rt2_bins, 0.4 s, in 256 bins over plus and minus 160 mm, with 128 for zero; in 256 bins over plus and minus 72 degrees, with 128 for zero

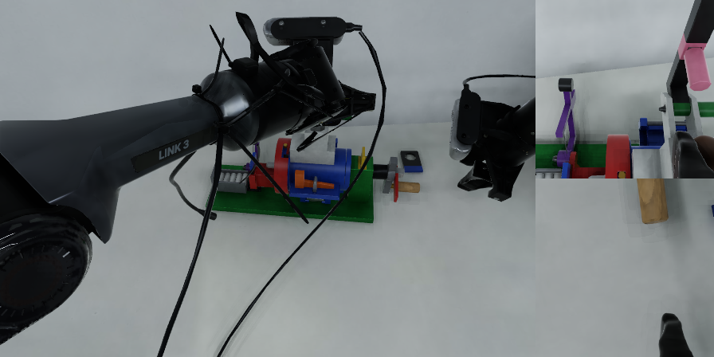R 454 -252 65, 33 25 -91, 92 -29 25, 36. L 472 -25 184, 76 -11 -64, -13 -99 1, 19. Camera -12 20 547, 69 4 -72, 0 -100 -5

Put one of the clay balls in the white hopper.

0 128 128 128 128 128 128 162 128 128 128 128 128 128 255
